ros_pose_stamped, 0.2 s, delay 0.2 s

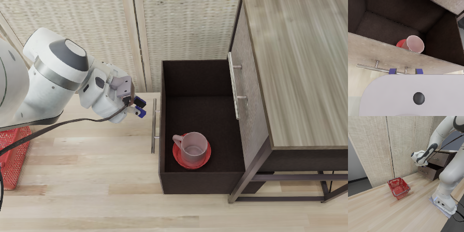R 396 -144 246, -17 -73 -67, -93 -11 36, 33. Camera 1 -250 868, 51 2 -86, 1 -100 -2
pose: {position: {x: 0.3961, y: -0.1444, z: 0.2462}, orientation: {x: 0.727, y: -0.551, z: 0.165, w: 0.374}}
gripper: {position: 0.0331}

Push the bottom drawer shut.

pose: {position: {x: 0.4021, y: -0.1711, z: 0.2047}, orientation: {x: 0.719, y: -0.521, z: 0.195, w: 0.418}}
gripper: {position: 0.0337}
